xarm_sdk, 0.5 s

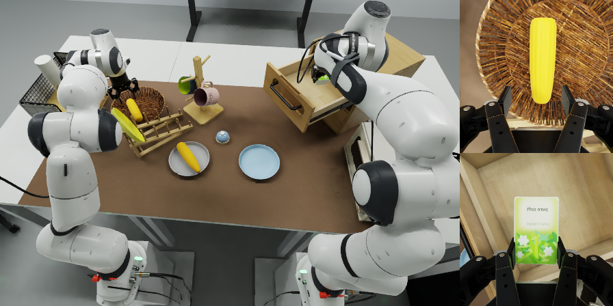R 642 -350 345, 33 10 -94, 20 -98 -3, 50. L 698 504 122, -3 2 -100, 58 -81 -3, 64. Camera -143 -47 998, 54 3 -84, 7 -100 0
right.set_servo_cartesian([642.4, -350.1, 344.9, -178.2, -20.0, 11.0])
right.set_gripper_position(488)
left.set_servo_cartesian([697.5, 504.0, 121.9, -178.1, 0.6, 35.5])
left.set_gripper_position(621)

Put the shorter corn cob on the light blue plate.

right.set_servo_cartesian([646.3, -349.4, 359.5, -177.5, -19.8, 10.8])
right.set_gripper_position(99)
left.set_servo_cartesian([712.2, 505.9, 92.2, -180.1, 0.3, 34.9])
left.set_gripper_position(620)
